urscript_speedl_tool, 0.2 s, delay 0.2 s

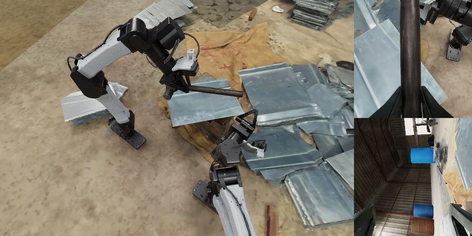R 263 567 386, 68 -17 71, 9 98 15, 85. L 36 503 478, 62 75 -22, -37 4 -93, 21. Camera 886, 0 82 57, 100 0 0

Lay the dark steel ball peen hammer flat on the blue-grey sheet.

speedl(in_tool([0.071, -0.025, 0.042, 0.20, 0.13, 0.03]), a=5) # right
rq_move(34) # right
speedl(in_tool([-0.027, -0.083, 0.089, -0.08, -0.33, -0.03]), a=5) # left
rq_move(255) # left
